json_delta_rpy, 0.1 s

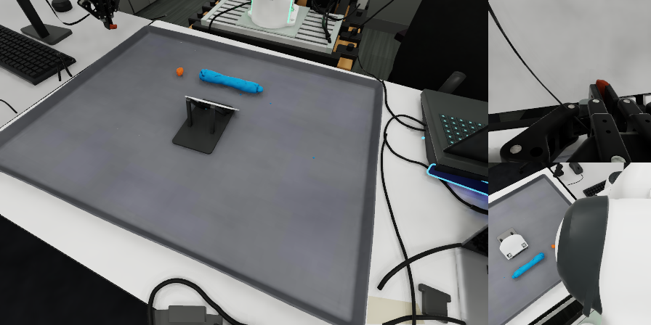R 374 -412 45, 0 -19 -98, -99 13 -2, 10. Camera 899 309 418, -51 -23 -83, -43 90 2

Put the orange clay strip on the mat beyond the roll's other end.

{"arm": {"position": {"x": -0.4, "y": 0.1, "z": -0.5}, "grip": 0.00}}
